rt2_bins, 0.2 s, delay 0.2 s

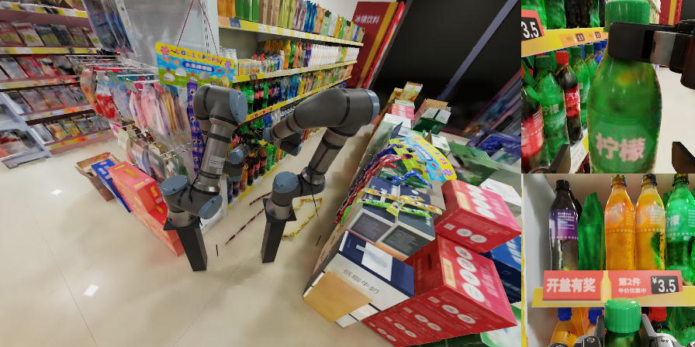R 445 -151 866, 68 72 10, 73 -69 -1, 33. L 439 -140 774, 89 -41 -21, -42 -91 1, 88. Camera -576 3 1346, 75 -17 -63, -14 -99 9

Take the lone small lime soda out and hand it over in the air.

0 128 128 128 128 128 128 255 130 127 128 128 128 128 0
